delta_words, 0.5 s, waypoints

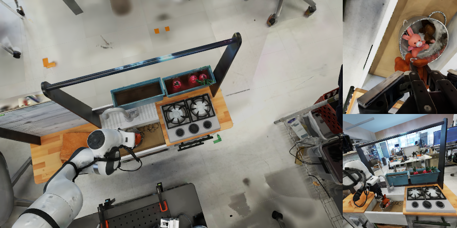R -218 1064 128, 17 98 12, -68 2 74, 15. Camera 1232, 0 97 24, 100 0 0

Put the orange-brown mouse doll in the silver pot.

R left 18 down 2 away 13 tipaway 1 ccw 1 tipleft 1 close 15
